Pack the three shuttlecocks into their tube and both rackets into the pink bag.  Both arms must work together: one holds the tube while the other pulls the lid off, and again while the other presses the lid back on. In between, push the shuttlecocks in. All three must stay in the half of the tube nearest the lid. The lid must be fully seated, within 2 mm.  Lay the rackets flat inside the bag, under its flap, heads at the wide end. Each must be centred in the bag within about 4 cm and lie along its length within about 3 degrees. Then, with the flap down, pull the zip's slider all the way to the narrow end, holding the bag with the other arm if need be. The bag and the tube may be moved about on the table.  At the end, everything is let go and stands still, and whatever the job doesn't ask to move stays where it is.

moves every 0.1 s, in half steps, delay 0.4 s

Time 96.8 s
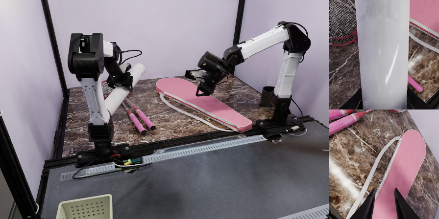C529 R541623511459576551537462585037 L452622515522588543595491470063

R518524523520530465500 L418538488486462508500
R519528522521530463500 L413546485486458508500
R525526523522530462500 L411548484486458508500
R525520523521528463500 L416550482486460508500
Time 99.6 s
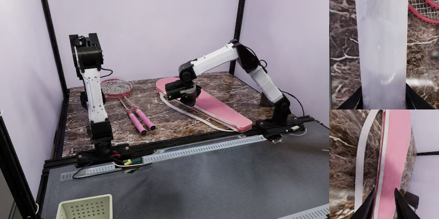C529 R535636517516566574546429553037 L412648515490594534594497535074

L503506492
L502502497
L502502497
hold
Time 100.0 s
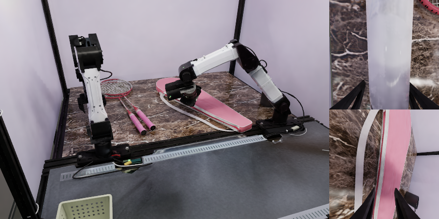C529 R535636517516565574546429553037 L410650512488594531593500537081

hold
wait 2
R501516513 L502472497498500499510
R504532527 L501444498498500499510
R508538531 L502414501501500498507
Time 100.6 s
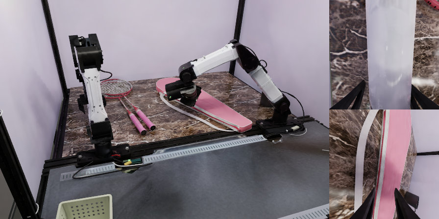C529 R535636517516565574546429553037 L410650512488595530593500537081

R506530532 L496380514508500503500
R503520533 L496364517511502505500
R497506527 L498392511510502504500
R500506526 L515414498506516506500
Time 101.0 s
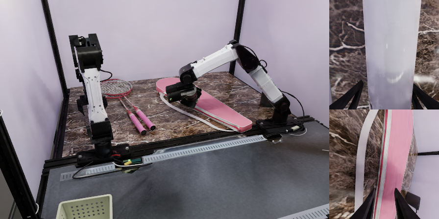C529 R536640517516565574545429553037 L411650509490596525593500537090

R503506528 L532428487502530508500
R506502528 L545436486503546514495
R499488523 L550438492506556516495
R496476526501498506500 L556452498507562519493
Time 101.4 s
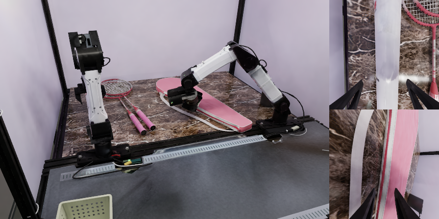C529 R537645520517566573545429554037 L411636511489595528593500537091

R502472527501498506500 L558470491505564518500
R508472531 L559484485503564518495
R511468535503500507500 L557488482503564518500
R507466538502500508500 L556486486504564519495
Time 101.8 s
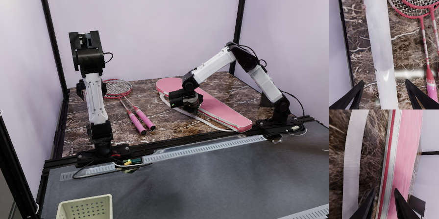C529 R539649522518566573544428554037 L415629508490595529598504522086

R507466538502500508500 L555484488504564519500
R501466532503498507500 L557486489504564519495
R497466524503498507500 L555486488504564519500
R493460519505498508494 L555486485504564519495
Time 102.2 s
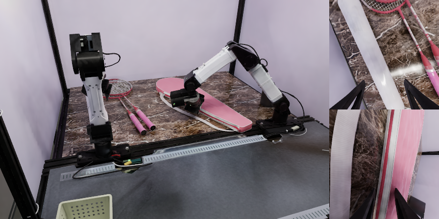C529 R542650524518566573543428555037 L423629506492595531599511495080

R495454518505498508494 L555486485505562518500
R498448518499500509481 L555488485505562518495
R498444518495502511484 L554488482504562517500
R500450519484504514489 L554490482503564518494
